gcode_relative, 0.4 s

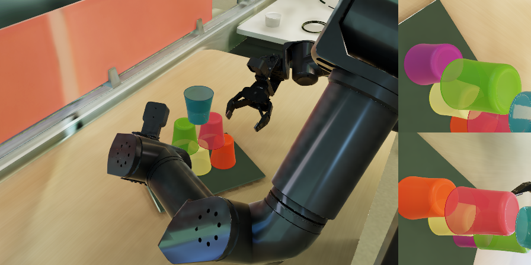R 371 -185 103, 11 81 -57, 99 -13 0, 95. L 443 102 116, 19 -68 -71, -97 -26 -1, 95. Camera -24 696 762, 42 -69 -58, -85 -52 0

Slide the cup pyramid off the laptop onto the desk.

T1 G91 G1 X6.0 Y5.5 Z-9.2 A0.1 B0.3 C6.8 S94.9
T2 G91 G1 X13.9 Y-12.5 Z-6.6 A0.7 B0.8 C-6.0 S94.6
